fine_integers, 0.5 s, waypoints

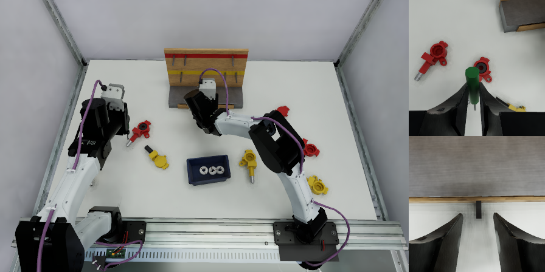R 463 16 38, 85 0 -53, -1 -100 0, 41. L 330 278 175, 87 -13 -47, -15 -99 -1, 15. Camera -174 16 938, 50 0 -87, 1 -100 0
46304,1623,3815,27457,-113,15239,4102,33043,27825,17525,26227,-2047,15826,1463

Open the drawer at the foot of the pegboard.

47104,1628,3015,27314,-86,15323,4004,32985,27776,17520,26234,-2043,15835,0
